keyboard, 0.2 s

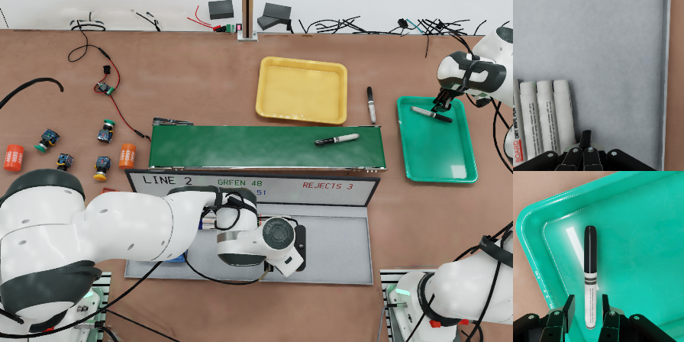R 669 1024 629, 0 100 0, -37 -1 -93, 34. L 65 1068 121, 0 100 0, -4 0 -100, 0. Camera 1092, 3 94 34, 100 -3 0

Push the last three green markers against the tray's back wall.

L> r4 s5
